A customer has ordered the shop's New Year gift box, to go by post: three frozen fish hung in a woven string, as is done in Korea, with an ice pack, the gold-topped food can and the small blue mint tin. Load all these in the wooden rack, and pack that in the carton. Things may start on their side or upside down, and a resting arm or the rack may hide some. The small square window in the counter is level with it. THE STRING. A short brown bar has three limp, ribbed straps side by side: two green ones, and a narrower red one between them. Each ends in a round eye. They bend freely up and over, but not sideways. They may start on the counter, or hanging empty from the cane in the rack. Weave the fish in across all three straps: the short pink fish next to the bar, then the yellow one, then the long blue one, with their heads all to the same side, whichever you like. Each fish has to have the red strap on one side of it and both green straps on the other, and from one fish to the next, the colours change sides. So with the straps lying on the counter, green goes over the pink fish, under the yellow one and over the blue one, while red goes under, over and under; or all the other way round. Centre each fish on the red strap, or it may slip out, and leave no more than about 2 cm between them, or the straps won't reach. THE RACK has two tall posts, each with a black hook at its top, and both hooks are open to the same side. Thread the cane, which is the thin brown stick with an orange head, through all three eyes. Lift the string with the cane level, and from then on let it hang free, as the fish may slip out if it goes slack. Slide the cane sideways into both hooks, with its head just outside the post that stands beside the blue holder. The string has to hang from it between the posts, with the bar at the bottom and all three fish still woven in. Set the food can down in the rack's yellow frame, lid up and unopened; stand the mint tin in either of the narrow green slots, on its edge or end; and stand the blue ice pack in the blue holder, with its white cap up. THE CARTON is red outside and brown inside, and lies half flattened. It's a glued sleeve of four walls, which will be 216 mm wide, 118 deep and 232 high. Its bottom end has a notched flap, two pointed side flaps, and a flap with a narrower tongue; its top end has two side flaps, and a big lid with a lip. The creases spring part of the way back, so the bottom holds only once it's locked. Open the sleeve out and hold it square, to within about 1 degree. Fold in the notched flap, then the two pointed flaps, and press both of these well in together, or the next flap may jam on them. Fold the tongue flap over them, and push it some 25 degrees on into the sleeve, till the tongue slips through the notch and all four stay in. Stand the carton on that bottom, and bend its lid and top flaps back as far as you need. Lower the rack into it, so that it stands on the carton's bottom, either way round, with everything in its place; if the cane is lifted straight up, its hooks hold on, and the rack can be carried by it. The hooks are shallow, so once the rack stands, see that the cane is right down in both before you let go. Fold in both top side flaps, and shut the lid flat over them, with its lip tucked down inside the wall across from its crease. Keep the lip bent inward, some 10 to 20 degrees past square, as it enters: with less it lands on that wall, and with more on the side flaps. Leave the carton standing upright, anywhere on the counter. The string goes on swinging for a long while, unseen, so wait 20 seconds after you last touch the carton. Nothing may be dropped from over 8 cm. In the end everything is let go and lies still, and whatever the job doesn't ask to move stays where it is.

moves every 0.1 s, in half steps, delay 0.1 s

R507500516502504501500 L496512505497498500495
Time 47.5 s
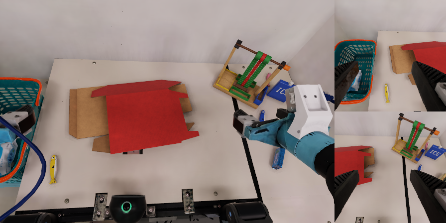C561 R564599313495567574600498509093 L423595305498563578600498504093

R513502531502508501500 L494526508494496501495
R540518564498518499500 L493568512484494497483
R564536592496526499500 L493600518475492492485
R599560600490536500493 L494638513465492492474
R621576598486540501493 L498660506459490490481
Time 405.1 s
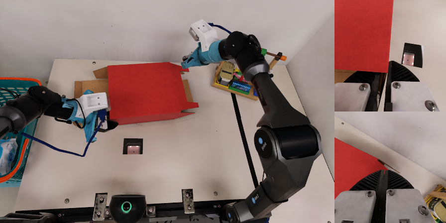C561 R527630383462577551579499561000 L470656328563576516521504402010

L500522484496502502531
L500510503506502502525
L501510506509502502518
L504504511514502501506
L503504515517502501525
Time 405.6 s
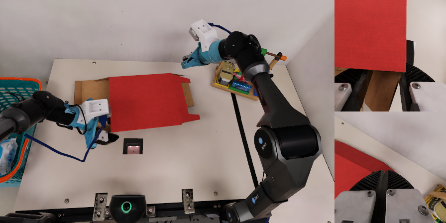C561 R527630383462577551579499561000 L470662323563577508520494402044

L503506521517500501523
L502510523517500501530
L501510521517500501520
L500508518516500503510
L500506516514502501500
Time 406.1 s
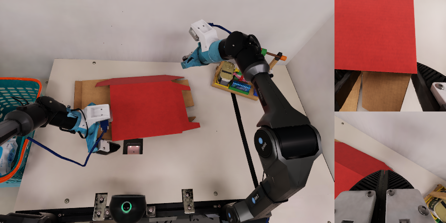C561 R527630383462577551579499561000 L471666321563577508519494402085

L499498520514500501500
L499494523516500503500
L498490524516500503500
L498490524516500503500
L498490524516500503500
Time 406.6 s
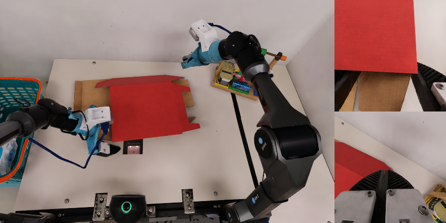C561 R527630383462577551579499561000 L471668320563577507518493402085

L498490524517500501500
L498490524516500503500
L498490524514498501500
L498488527514498501500
L497488526516498503500
L498488524516498503500
L497488526516498503500
L498488524516498503500
L498490527517498501500
L498494527517498501500
L500498526517498501507
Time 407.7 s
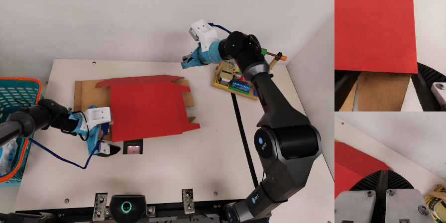C561 R527630383462577551579499561000 L471668320563577507518494402085

L501504524516498503507
L501506521514500501500
L500504518514502501500
L499498520514502501500
L496494523516500503500
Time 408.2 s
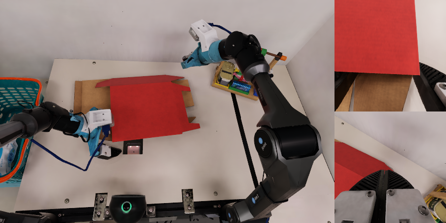C561 R527630383462577551579499561000 L472671319564577507518494402091

L496492523516500503500
L496492523516500503500
L498492524515498504500
L498492524513498503500
L496492523514498501500
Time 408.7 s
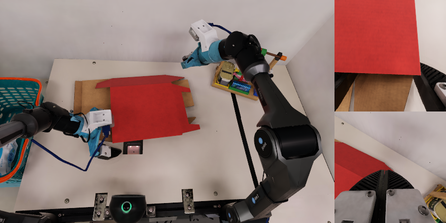C561 R527630383462577551579499561000 L472671319564577507517494402091

L496490523514500501500
L496490523514500501500
L496490523513498503500
L496490523513500503500
L496490523514500501500
L496490523516500503500
L496490523516500503500
L496490523513498503500
L496490523513498503500
L496490523514500501500
L496490523516500503500
L496490523516500503500
L496490523513500503500
L496492523513500503500
L496490523514500501500
L496490523516500503500
L496490523516500503500
L496490523513500503500
L496490523513500503500
L496490523514500501500
L496490523516500503500
L496490523516500503500
L496490523513500503500
L496490530517498504500
L497488539520498504500
L498488543522498505500
L504486545523498504500
L510486542522500502500
L515484538519500502500
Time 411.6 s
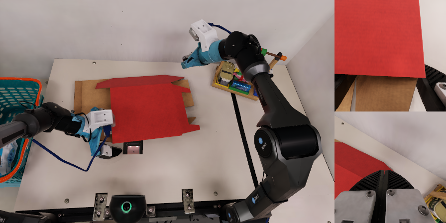C561 R527630383462577551579499561000 L472672320563577508518496402091

L509484536519500502500
L505482535517500501500
L501482537517498501500
L499482536517498501500
L499482536517498501500
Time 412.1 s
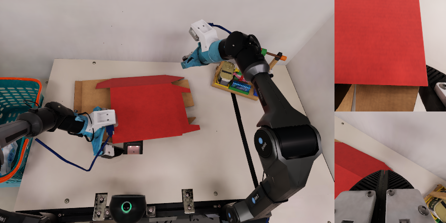C561 R527630383462577551579499561000 L474672321563577508517496402091

L499482536517498501500
L500482534517498501500
L499482536517498501500
L499482536517498501500
L500482534519498502500
L499482533519498502500
L499482533517498501500
L498480534517498501500
L499480533517500501500
L498478534517500501485
L495476537517502501485
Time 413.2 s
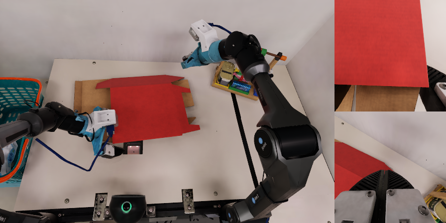C561 R527630383462577551579499561000 L474672321563577508517496402088

L495470537516502500467
L496466533514502501473
L496466530512500502475
L494470523507500504486
L494468523506500502475
